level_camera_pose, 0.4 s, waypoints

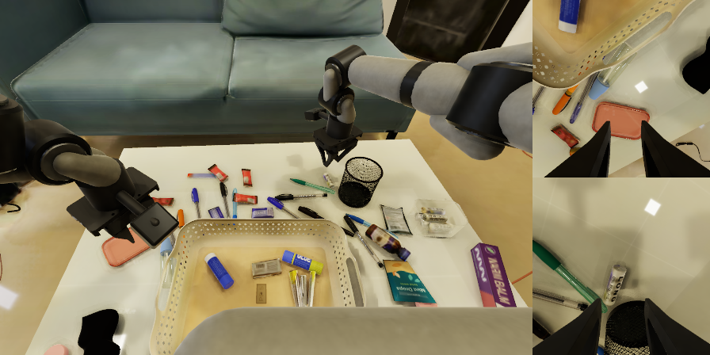R 174 462 506, 2 100 0, 87 -2 50, 34. L -209 372 233, 0 100 -2, -57 -1 -82, 24. Base. Camera 529, 1 72 69, 100 -1 0
R543616376502600500587498550034 L448593308500600498443499418024 B500500500

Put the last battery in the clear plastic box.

R542629376500600500586500550036
